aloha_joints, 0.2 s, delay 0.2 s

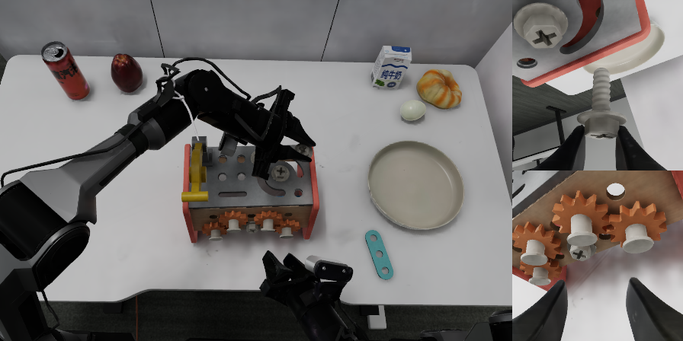R joints 95 92 -18 78 -53 17, 159 -62 116, 77 42 -48, 6 -80 -60, 39. L joints -37 112 -97 -49 57 -82, 316 -92 238, -4 -77 -63, 93 -27 26, 19. Camera -2 -5 851, 41 -1 -91, 3 -100 3
[-0.640, 1.961, -1.693, -0.857, 0.988, -1.435, 0.19, 1.651, 1.599, -0.322, 1.366, -0.932, 0.303, 0.39]

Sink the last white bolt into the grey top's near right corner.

[-0.672, 1.886, -1.568, -0.877, 0.988, -1.515, 0.00, 1.651, 1.599, -0.322, 1.366, -0.932, 0.303, 0.38]
